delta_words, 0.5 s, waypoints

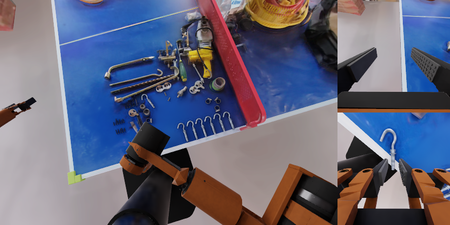R -90 615 -42, 0 100 0, 53 0 85, 24. L -631 504 167, -20 71 68, 95 -2 31, 72. Base. Camera 651, -5 97 23, 100 5 0

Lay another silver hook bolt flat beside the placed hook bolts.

R left 1 down 20 ccw 1 close 4 L up 1 away 1 tipaway 0 B500500500
